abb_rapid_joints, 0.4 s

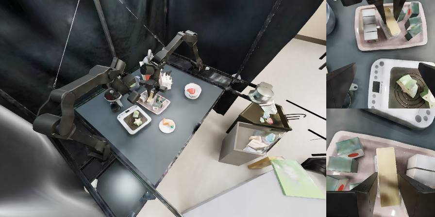R joints -15 120 91 -33 -12 -25, 69 29 56, -12 48 -87, 97 26 2, 23. L joints 27 81 66 -51 11 24, 94 157 148, -3 -45 -89, -100 6 0, 86. Camera -358 434 676, 38 -48 -79, -78 -63 1
T_ROB_R: MoveAbsJ [-15.4,120.2,90.7,-33.4,-12.2,-24.5], vmax, fine, tool0;
T_ROB_R: g_MoveTo 23.3;
T_ROB_L: MoveAbsJ [26.8,80.7,66.0,-51.2,11.4,23.8], vmax, fine, tool0;
T_ROB_L: g_MoveTo 85.7;

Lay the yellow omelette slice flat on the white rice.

T_ROB_R: MoveAbsJ [-15.4,120.8,90.0,-31.6,-11.9,-24.0], vmax, fine, tool0;
T_ROB_R: g_MoveTo 12.9;
T_ROB_L: g_MoveTo 86.0;
